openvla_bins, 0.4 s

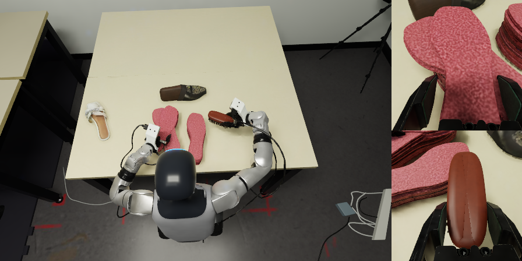R 132 -51 1026, -73 -4 68, 42 -81 41, 43. L -156 10 1067, 34 -52 78, 92 36 -17, 69. Camera 1031, -1 -46 -89

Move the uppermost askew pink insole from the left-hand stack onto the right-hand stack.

128 128 128 128 128 128 0 128 128 128 128 127 129 139
